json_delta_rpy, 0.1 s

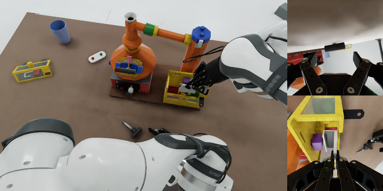R 516 -103 167, 0 50 -86, -100 0 0, 6. L 329 38 32, 43 83 -36, -84 51 19, 81. Camera 140 4 763, 45 8 -89, 19 -98 1

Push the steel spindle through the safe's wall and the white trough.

{"right": {"position": {"x": -0.2, "y": -0.1, "z": -1.9}, "rotation": {"roll": 1.0, "pitch": -0.3, "yaw": 0.2}, "grip": 0.00}}
